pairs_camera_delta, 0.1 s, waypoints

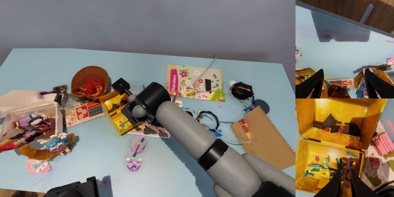R -54 47 603, -31 21 93, 69 -62 37, 14. L -173 238 434, -10 17 98, -96 23 -14, 58. Camera 597, 1 -49 -87

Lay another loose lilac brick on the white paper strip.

R: position x=+1 y=-3 z=+1 rotation rx=+0.4 ry=-0.1 rz=+0.6 grip=+1 | L: position x=+0 y=+0 z=+0 rotation rx=+0.3 ry=+0.2 rz=+0.6 grip=+1
